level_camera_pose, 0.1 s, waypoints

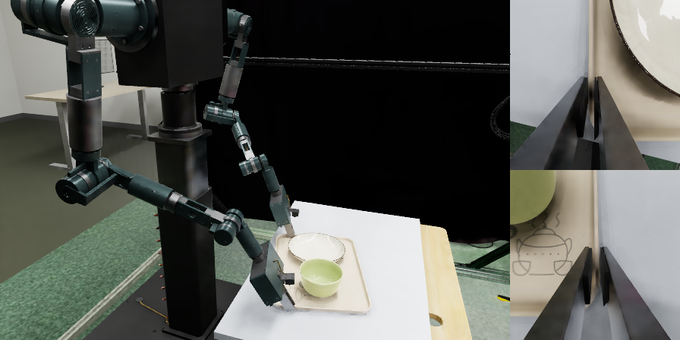R 89 671 808, 50 87 -5, -10 0 -100, 7. L 127 667 1181, 34 94 -3, -9 0 -100, 6. Base. Camera 690, 0 34 94, 100 0 0
R522668452550587495490500400007 L532667545534594497491500400006 B500500500

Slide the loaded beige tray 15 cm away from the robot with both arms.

R522666452549587495490500400000 L532665545535594497491500400000
